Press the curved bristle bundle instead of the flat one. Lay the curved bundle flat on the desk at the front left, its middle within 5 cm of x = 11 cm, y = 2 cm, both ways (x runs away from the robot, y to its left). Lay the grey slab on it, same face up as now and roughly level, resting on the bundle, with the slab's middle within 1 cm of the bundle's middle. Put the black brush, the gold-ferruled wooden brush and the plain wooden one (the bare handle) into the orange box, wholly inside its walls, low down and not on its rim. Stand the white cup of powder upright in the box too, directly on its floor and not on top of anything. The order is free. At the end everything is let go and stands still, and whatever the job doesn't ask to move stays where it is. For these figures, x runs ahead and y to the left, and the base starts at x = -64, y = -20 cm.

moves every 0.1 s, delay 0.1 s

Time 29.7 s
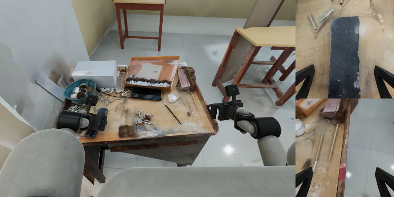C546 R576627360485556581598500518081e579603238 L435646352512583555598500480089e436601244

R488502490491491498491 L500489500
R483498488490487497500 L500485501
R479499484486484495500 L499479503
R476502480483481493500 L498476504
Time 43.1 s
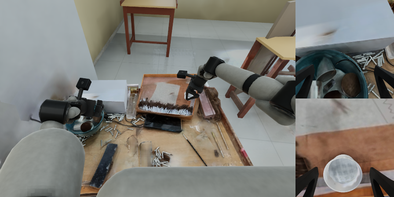C546 R555639390477597510542501591073e583557304 L440624357514572568598499481089e441601245

hold
hold
hold
hold
hold
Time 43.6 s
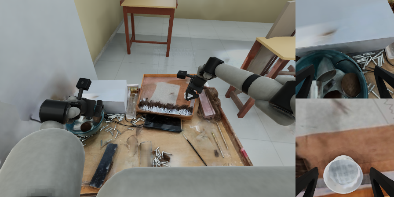C546 R555639390476597510542501591073e583557304 L440624357514572568598499481089e441601245

hold
R500495499
R500490500
R500480499
R505473498
R511472491500493499460
R515476484500486498460
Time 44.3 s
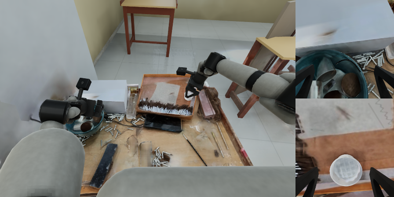C546 R554631388476597510538500592060e587553302 L440624357514572568598499481089e441601245

R520488474499477496460
R524495470499472495476
R527497467499468495492
R529496466500467494500
